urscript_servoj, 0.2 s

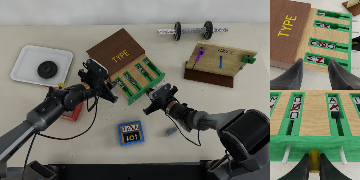R joints 35 99 -24 -5 -41 4, 310 -81 84, 67 51 -53, 60 -80 0, 14. L joints -32 79 -47 -27 16 32, 314 75 203, 56 -49 -67, -66 -75 0, 36. Camera -1 -4 865, 38 -2 -92, -3 -100 1
servoj([0.6035, 1.7327, -0.4206, -0.0958, -0.7079, 0.0627]) # right
rq_move(221) # right
servoj([-0.5538, 1.3743, -0.8172, -0.4734, 0.2713, 0.5668]) # left
rq_move(168) # left

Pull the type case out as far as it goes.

servoj([0.5939, 1.7222, -0.4011, -0.1133, -0.7123, 0.0751]) # right
rq_move(255) # right
rq_move(169) # left
